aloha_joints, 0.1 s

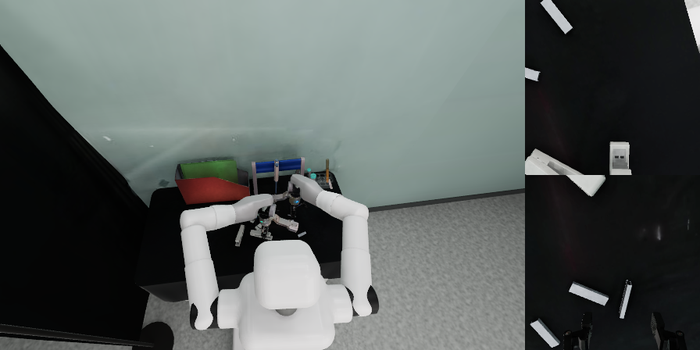R joints 91 18 -122 -58 43 38 53, 522 -141 61, 2 1 -100, 99 -15 2, 62. L joints -95 16 114 -85 -32 44 -57, 396 21 91, -1 0 -100, -94 33 1, 20. Camera -119 52 1247, 62 -3 -79, -7 -100 -2
[-1.655, 0.277, 1.995, -1.489, -0.550, 0.761, -0.990, 0.29, 1.593, 0.316, -2.121, -1.009, 0.743, 0.672, 0.929, 0.89]

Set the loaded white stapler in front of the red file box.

[-1.736, 0.335, 2.025, -1.525, -0.510, 0.656, -1.057, 0.00, 1.575, 0.344, -2.073, -1.038, 0.797, 0.768, 0.857, 0.90]
